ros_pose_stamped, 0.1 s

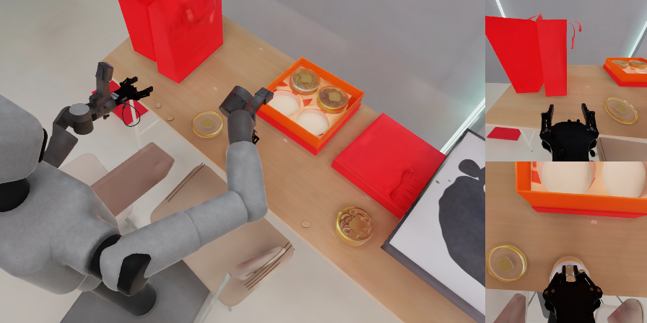R 572 -197 59, 21 -4 -98, -18 -98 0, 19. L 569 231 134, 96 -16 -25, -16 -99 1, 70. Camera -52 -515 1096, 45 25 -86, 47 -88 0
right_pose: {position: {x: 0.5725, y: -0.1971, z: 0.0592}, orientation: {x: 0.990, y: -0.092, z: 0.104, w: 0.009}}
right_gripper: {position: 0.0189}
left_pose: {position: {x: 0.5691, y: 0.2313, z: 0.1339}, orientation: {x: 0.788, y: -0.060, z: 0.611, w: 0.053}}
left_gripper: {position: 0.0702}

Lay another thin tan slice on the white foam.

right_pose: {position: {x: 0.5724, y: -0.1972, z: 0.0591}, orientation: {x: 0.990, y: -0.092, z: 0.104, w: 0.009}}
right_gripper: {position: 0.0133}
